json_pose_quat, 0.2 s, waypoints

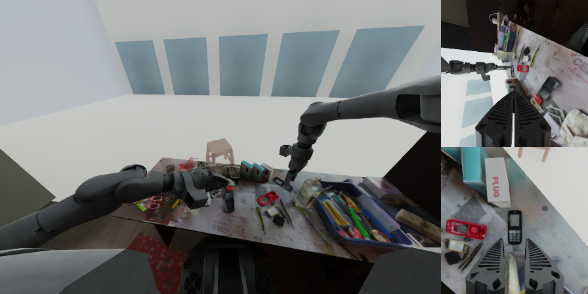R 376 -355 51, -1 0 -100, 62 -79 0, 59. L 254 6 188, 44 -76 -48, -24 42 -88, 0. Base. Camera -119 24 608, 84 1 -54, 0 -100 -2
{"right": {"position": [0.376, -0.355, 0.051], "rotation": [0.001, 0.945, 0.326, -0.005], "gripper": 0.059}, "left": {"position": [0.254, 0.006, 0.188], "rotation": [0.130, -0.223, 0.832, -0.491], "gripper": 0.000}, "base": [0.000, 0.000, 0.000]}

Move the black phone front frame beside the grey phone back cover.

{"right": {"position": [0.380, -0.353, 0.051], "rotation": [0.002, 0.945, 0.328, -0.001], "gripper": 0.060}, "left": {"position": [0.256, 0.006, 0.189], "rotation": [0.129, -0.224, 0.836, -0.483]}}
